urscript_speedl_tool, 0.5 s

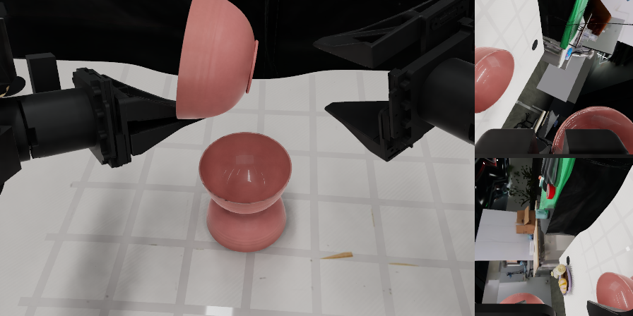R 85 279 334, -52 23 83, 25 96 -11, 74. L -49 293 304, 84 24 48, 2 -90 43, 3. Camera 544, -2 76 65, 100 3 0

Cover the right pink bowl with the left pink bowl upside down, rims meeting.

speedl(in_tool([-0.012, -0.011, -0.007, 0.06, 0.12, 0.23]), a=5) # right
rq_move(0) # right
speedl(in_tool([-0.033, -0.005, 0.035, -0.09, -0.04, -0.10]), a=5) # left
rq_move(255) # left
